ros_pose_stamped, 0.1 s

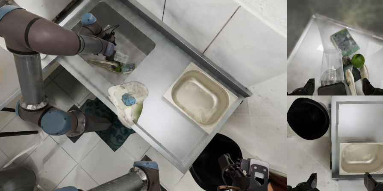R 373 -345 1300, 45 1 -89, 0 100 1, 88. L 514 496 760, 6 -33 -94, -94 -32 5, 88. Camera 264 -24 1893, 13 12 -98, 66 -75 0
right_pose: {position: {x: 0.3733, y: -0.3448, z: 1.3004}, orientation: {x: -0.001, y: 0.972, z: 0.006, w: 0.233}}
right_gripper: {position: 0.0876}
left_pose: {position: {x: 0.5136, y: 0.4962, z: 0.7596}, orientation: {x: 0.805, y: -0.569, z: 0.120, w: 0.118}}
left_gripper: {position: 0.0876}

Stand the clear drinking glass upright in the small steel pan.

left_pose: {position: {x: 0.5253, y: 0.5090, z: 0.7090}, orientation: {x: 0.806, y: -0.564, z: 0.126, w: 0.126}}
left_gripper: {position: 0.0873}
